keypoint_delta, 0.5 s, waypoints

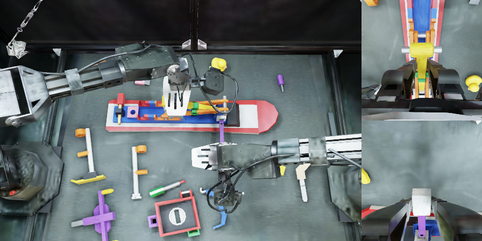R 81 794 196, 6 97 24, -100 5 3, 23. L -36 745 326, 7 100 0, 2 0 100, 15. Camera 849, -4 94 35, 100 4 0

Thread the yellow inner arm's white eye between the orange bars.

R500502510479500500526498499 L500500500500500485500500515
